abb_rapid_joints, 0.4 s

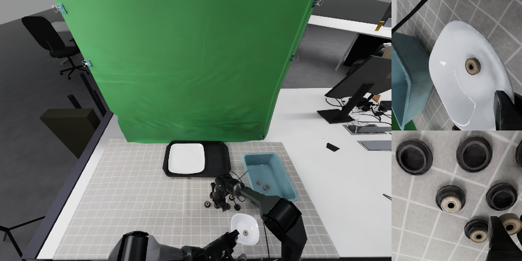R joints 37 109 -72 7 56 104, 271 -61 49, -5 9 -99, -94 -35 1, 21. L joints -88 101 -50 95 22 -26, 106 -124 83, 40 -63 -66, -37 55 -75, 3. Camera -48 33 923, 69 1 -72, 0 -100 -2
T_ROB_R: MoveAbsJ [36.8,108.8,-72.4,6.6,56.2,104.1], vmax, fine, tool0;
T_ROB_R: g_MoveTo 20.9;
T_ROB_L: MoveAbsJ [-87.8,101.4,-50.3,95.3,21.5,-25.9], vmax, fine, tool0;
T_ROB_L: g_MoveTo 3.4;

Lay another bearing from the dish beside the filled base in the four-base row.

T_ROB_R: MoveAbsJ [36.4,109.2,-71.2,7.1,55.3,103.4], vmax, fine, tool0;
T_ROB_R: g_MoveTo 7.8;
T_ROB_L: g_MoveTo 0.0;
